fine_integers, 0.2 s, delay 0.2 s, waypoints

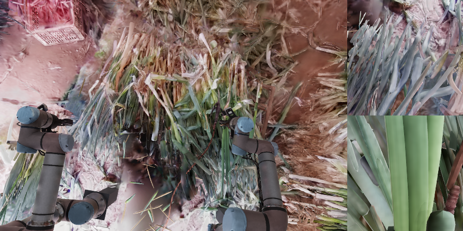R 645 -283 533, 14 12 -98, -6 99 11, 30. L 451 631 720, -1 0 -100, -26 97 1, 88. Camera 405 5 1937, 16 3 -99, 17 -99 0
64495,-28268,53282,-749,29881,1732,3050,45079,63104,71980,4079,-31063,-75,8759

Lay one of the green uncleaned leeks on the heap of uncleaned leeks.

64566,-25861,59656,-753,29809,1744,1,45071,63032,71985,4097,-31102,-3,8731
